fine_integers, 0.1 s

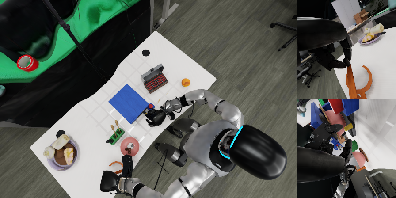R 315 46 60, 74 20 -65, -32 94 -7, 38, tips -9 64 129, -1 113 127, -44 51 62. L 269 419 119, -3 17 -98, -97 -23 -1, 14, tips -14 -77 124, -12 -100 123, -52 -48 59. Camera 248 129 950, 15 -19 -97, -80 -61 0
31484,4629,6003,-4119,22367,921,3781,-883,6395,12866,-139,11275,12676,-4373,5052,6212,26933,41941,11882,-23700,18752,2002,1445,-1386,-7650,12437,-1196,-9995,12329,-5168,-4754,5856

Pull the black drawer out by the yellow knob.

33347,4370,4374,-4091,22441,736,3266,-884,6384,12868,-141,11283,12677,-4372,5052,6210,26938,41938,11867,-23705,18745,1990,0,-1387,-7643,12438,-1204,-10020,12336,-5167,-4754,5854
